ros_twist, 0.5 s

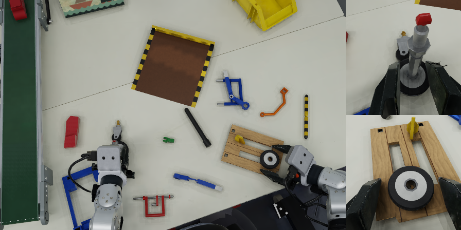R 201 -262 16, 67 57 -48, 65 -76 0, 64. L 343 87 43, 81 -28 -52, -33 -94 0, 28. Camera 78 37 947, 32 -11 -94, -33 -94 0

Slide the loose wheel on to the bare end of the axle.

right_twist: {linear: {x: 0.001, y: -0.002, z: 0.001}, angular: {x: 0.00, y: 0.00, z: 0.02}}
right_gripper: {position: 0.004}
left_twist: {linear: {x: 0.000, y: -0.001, z: 0.002}, angular: {x: 0.00, y: 0.01, z: 0.00}}
left_gripper: {position: 0.000}
